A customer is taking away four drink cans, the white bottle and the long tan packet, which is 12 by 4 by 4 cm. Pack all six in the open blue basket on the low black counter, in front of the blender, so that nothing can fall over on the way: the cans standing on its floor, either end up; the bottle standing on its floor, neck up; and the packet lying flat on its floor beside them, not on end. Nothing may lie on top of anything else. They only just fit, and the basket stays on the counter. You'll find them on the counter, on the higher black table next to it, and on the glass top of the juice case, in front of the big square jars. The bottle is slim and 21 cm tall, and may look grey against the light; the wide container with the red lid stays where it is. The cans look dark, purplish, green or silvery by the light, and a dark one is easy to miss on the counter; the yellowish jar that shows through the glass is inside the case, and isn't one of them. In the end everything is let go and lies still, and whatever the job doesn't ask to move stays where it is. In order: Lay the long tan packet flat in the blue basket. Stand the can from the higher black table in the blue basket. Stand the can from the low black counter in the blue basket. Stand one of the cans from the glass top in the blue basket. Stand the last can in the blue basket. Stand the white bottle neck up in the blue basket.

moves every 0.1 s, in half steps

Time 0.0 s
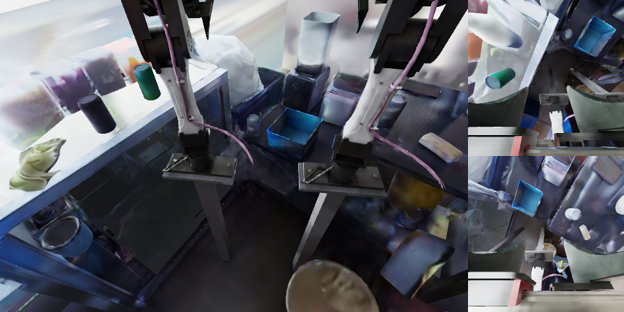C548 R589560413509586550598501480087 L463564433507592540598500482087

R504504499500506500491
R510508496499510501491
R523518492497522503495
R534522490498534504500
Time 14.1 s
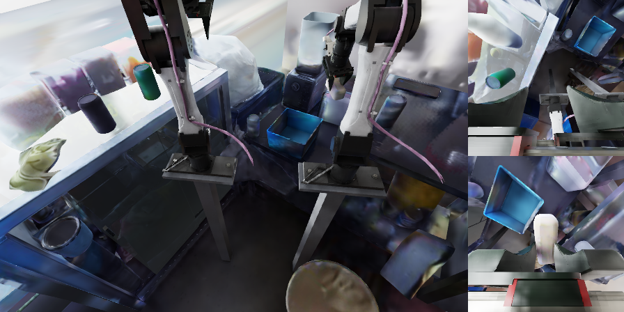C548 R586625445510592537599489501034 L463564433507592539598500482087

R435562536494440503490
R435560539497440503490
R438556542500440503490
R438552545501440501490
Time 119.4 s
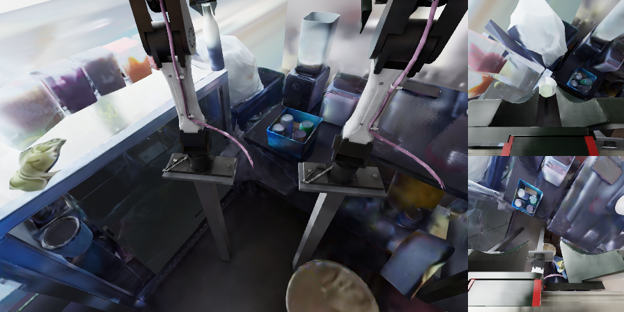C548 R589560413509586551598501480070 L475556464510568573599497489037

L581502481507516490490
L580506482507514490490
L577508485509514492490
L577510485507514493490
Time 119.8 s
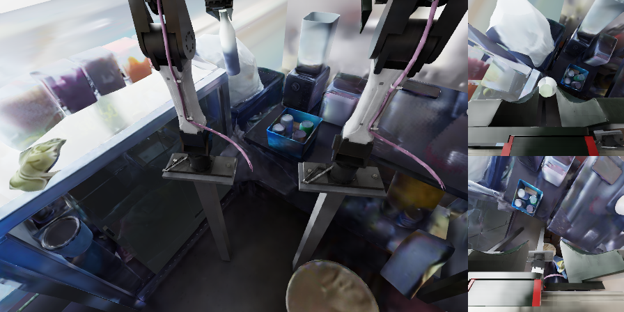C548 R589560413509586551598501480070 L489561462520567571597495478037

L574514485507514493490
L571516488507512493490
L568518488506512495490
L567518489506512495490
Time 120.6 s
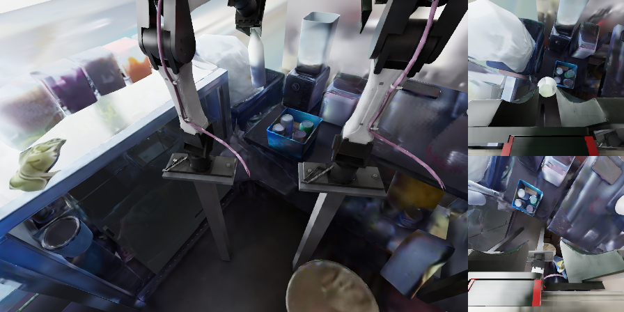C548 R589560413509586551598501480070 L514573458535565567591494459037

L562536493504510496490
L565538496503510497490
L564548498501510499490
L565558499501510501490
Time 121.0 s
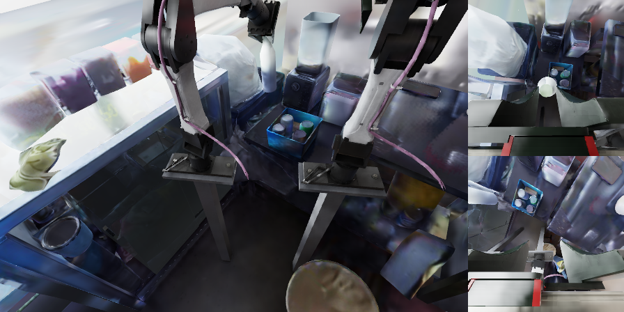C548 R589560413509586551598501480070 L524580456541564565587495451037

L564562498501510501490
L562560496501510501490
L560560496503512500490
L560560496503512500490
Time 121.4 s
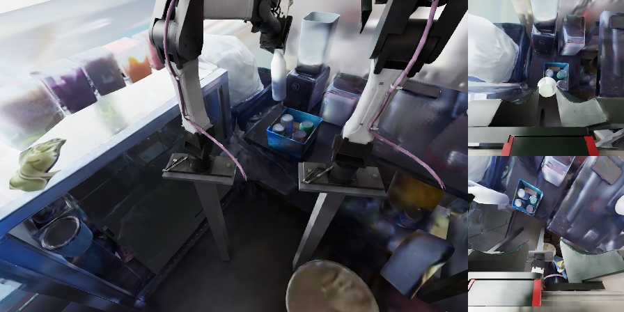C548 R589560413509586551598501480070 L535589455546563563583495444037

L558562495501512501490
L560564493503514503490
L557562493503514503490
L548556493504512502490
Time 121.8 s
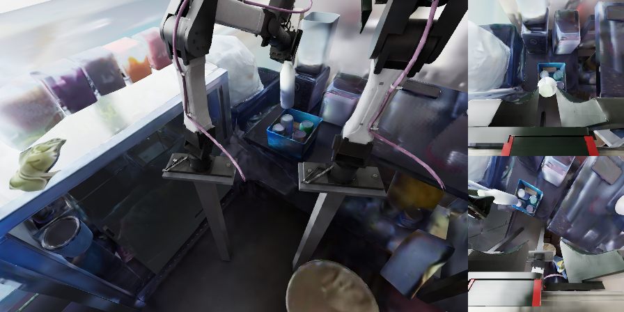C548 R589560413509586551598501480070 L544599453550563560579496438037

L538546494503510500490
L531538495503510500490
L530530497503510500490
L527526497503508500490
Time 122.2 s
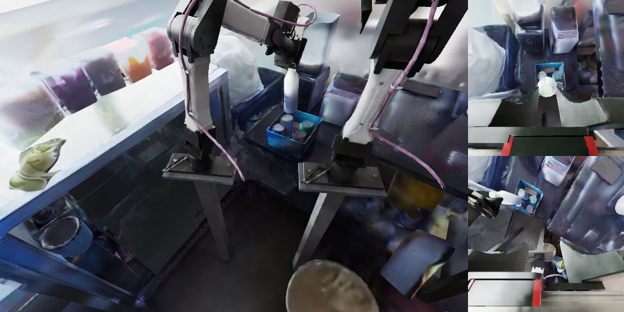C548 R589560413509586551598501480070 L548605453552563558576497435037

L524524496503508500490
L521522496501508499490
L518518496501506499490
L518516496501506499490
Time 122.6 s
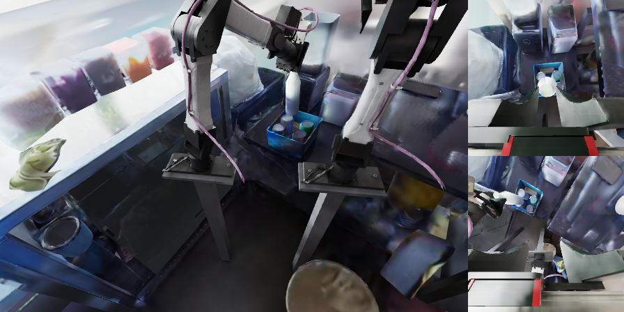C548 R589560413509586551598501480070 L550607452553562558575498434037

L521518496501506499490
L521518496501508499490
L518516496500506500490
L513512496
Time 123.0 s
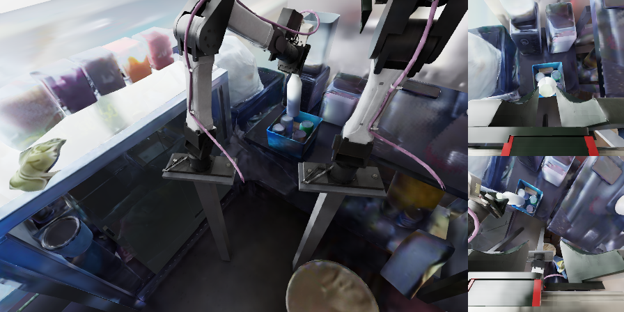C548 R589560413509586551598501480070 L551609452553563557574498432037

L511506497
L511504497
L511504497
L510504499
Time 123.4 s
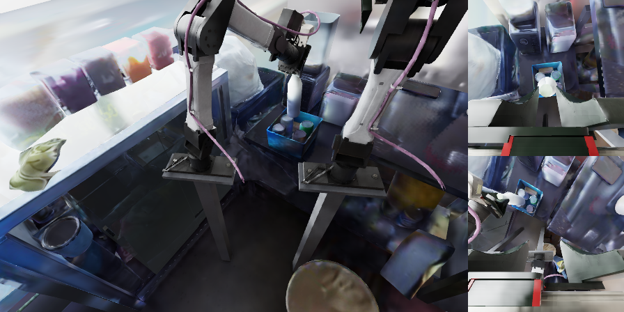C548 R589560413509586551598501480070 L552609452554563556573498432037

L510504499
L506504500
hold
hold
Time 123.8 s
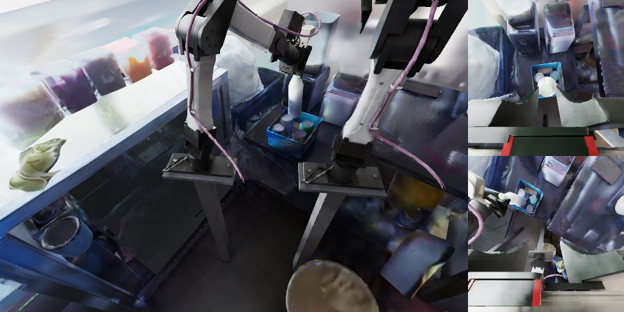C548 R589560413509586551598501480070 L553610452555562556573498431037

hold
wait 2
L503516503
L505534506497500503490
L508562506493500507490
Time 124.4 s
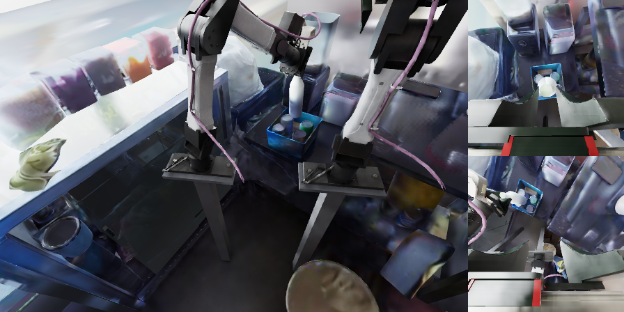C548 R589560413509586551598501480070 L554613453555562556573498431037

L508578506491500508490
L511580509493502507490
L511578509494502505490
L508578506494500505490
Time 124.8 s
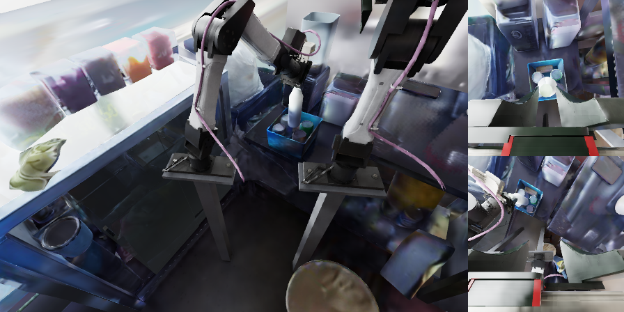C548 R589560413509586551598501480070 L556627454553566553572498431037

L505580506494500505490
L504580502
L503582500
L499580496500500500490
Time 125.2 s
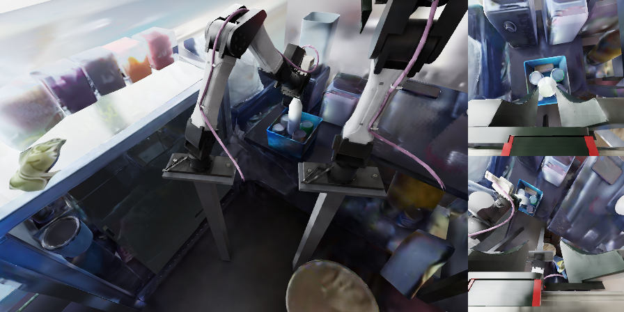C548 R589560413509586551598501480070 L557640455553567553572498431037

L497572494
L496558493
L499544496
L501534499
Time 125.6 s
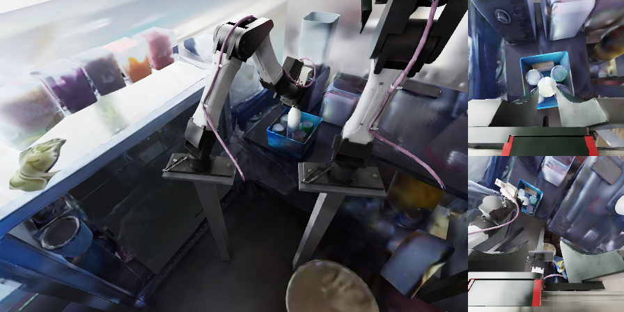C548 R589560413509586551598501480070 L557649454553567553572498430037

L500528500500498500490
L500526500
L497520500
L497520500
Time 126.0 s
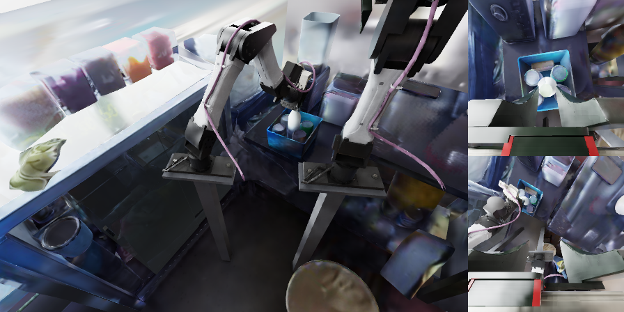C548 R589560413509586551598501480070 L558653454553566553572498430037

L499518501
L500520503
L500520503
L500512503
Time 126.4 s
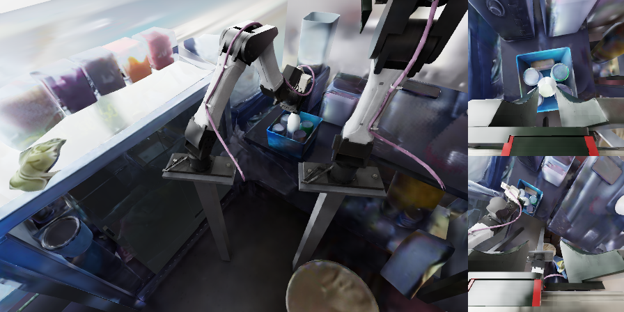C548 R589560413509586551598501480070 L558656454553567552572498430037

L501502504
L501502504
L501502504
L501502504
L501500504
L501500504
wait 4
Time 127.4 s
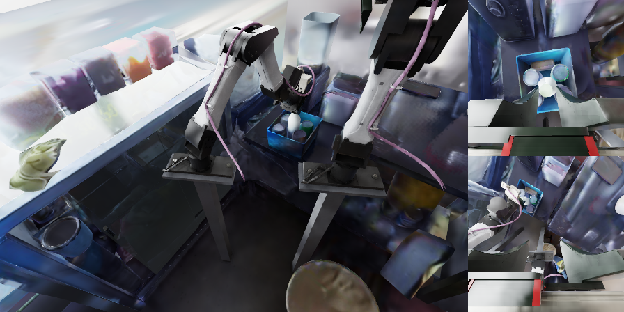C548 R589560413509586551598501480070 L558656454553567552572498430037

hold
hold
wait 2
L500500500500500500540
L500500500500500500540
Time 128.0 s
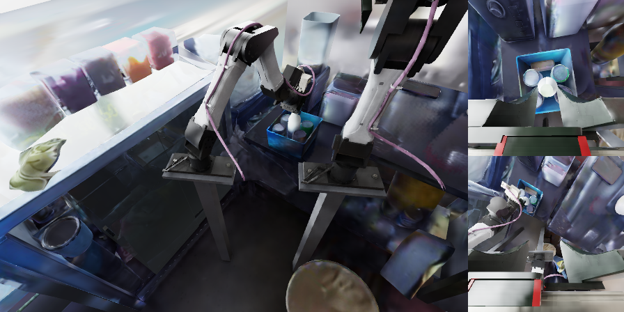C548 R589560413509586551598501480070 L558656455553567553572498430058

L499500499500500500540
L500500500500500500513
L500500500500500500509
hold
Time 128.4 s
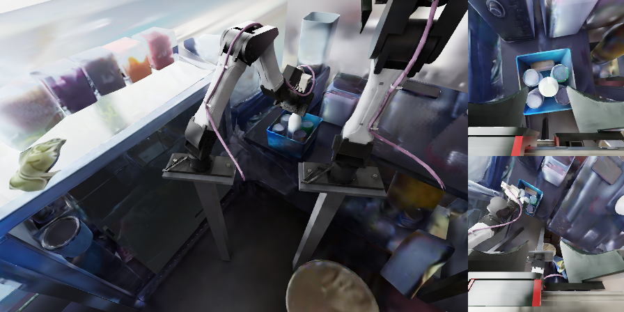C548 R589560413509586551598501480070 L558656455553567553572498430086

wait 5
L500494500
L501488501
L501474504
L504458507
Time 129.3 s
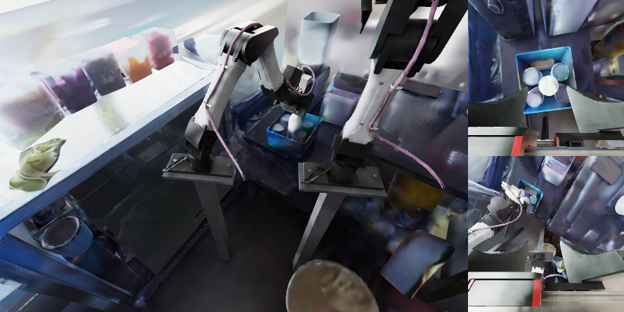C548 R589560413509586551598501480070 L557657454552569551572498431087

L507434510
L510406513506500495500
L507376510510500490500
L503360506512500489500
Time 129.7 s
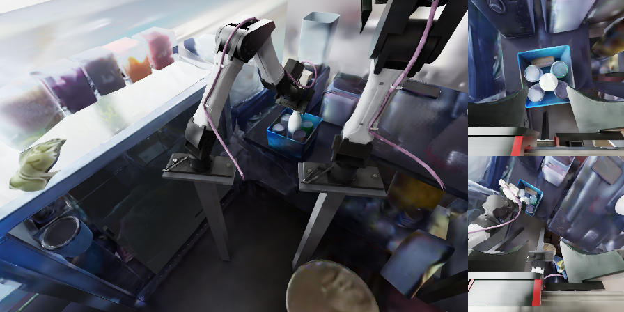C548 R589560413509586551598501480070 L557649453550571550572498431087

L489366494510500490500
L475382479509500492500
L470416474504500496500
L467446471
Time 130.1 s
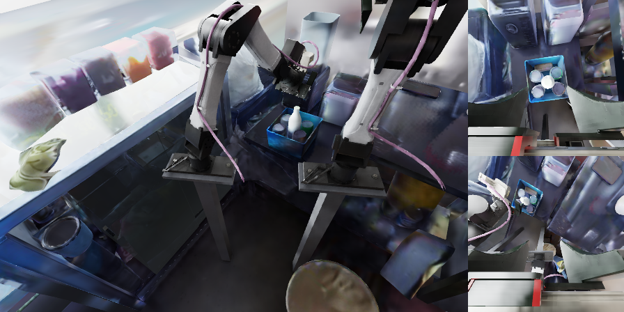C548 R589560413509586551598501480070 L555632452553566553572498430087

L475474479
L479486484
L483490488
L485488490
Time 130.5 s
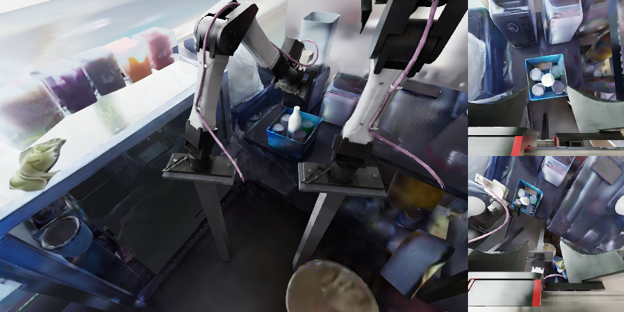C548 R589560413509586551598501480070 L554631451553567552572498430087

L485488490
L486486491
L492486494
L494490497
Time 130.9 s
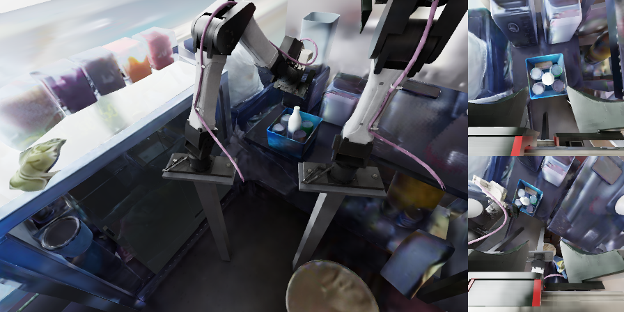C548 R589560413509586551598501480070 L553629450553566553572498430087

L496498498
L496504498
hold
hold
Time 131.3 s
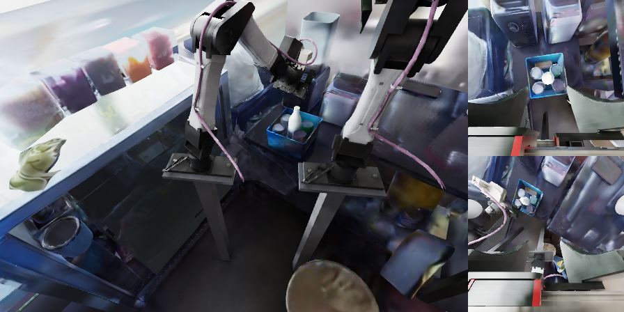C548 R589560413509586551598501480070 L553630450553567553572498430087

hold
hold
hold
hold
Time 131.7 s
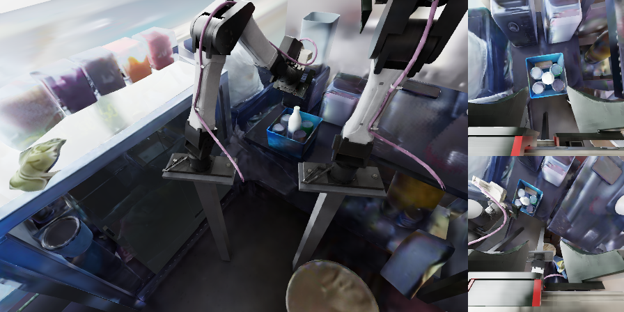C548 R589560413509586551598501480070 L553630450553567553572498430087

hold
hold
hold
hold
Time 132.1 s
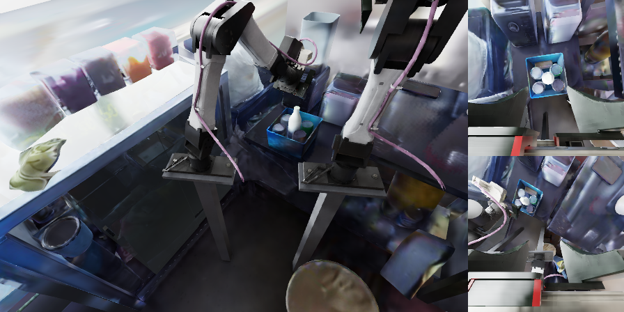C548 R589560413509586551598501480070 L553630450553567553572498430087

hold
hold
hold
hold
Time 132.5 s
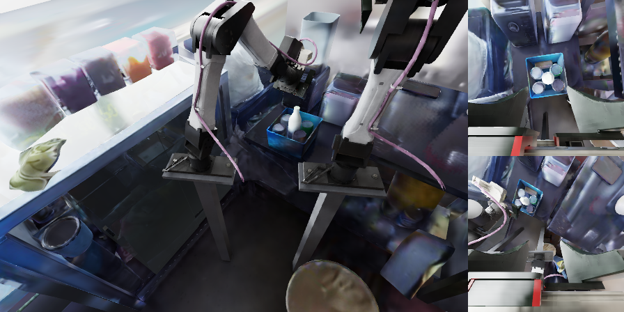C548 R589560413509586551598501480070 L553630450553567553572498430087

done
